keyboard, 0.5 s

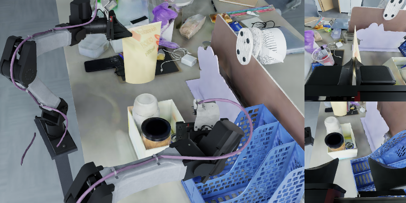R 125 778 761, -8 28 96, 100 -1 9, 87. L -87 745 1278, 96 8 25, 26 -6 -96, 3. Camera 1034, 0 65 76, 100 0 0

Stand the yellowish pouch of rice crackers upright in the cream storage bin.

L> d75 r68 s58 e20 x3
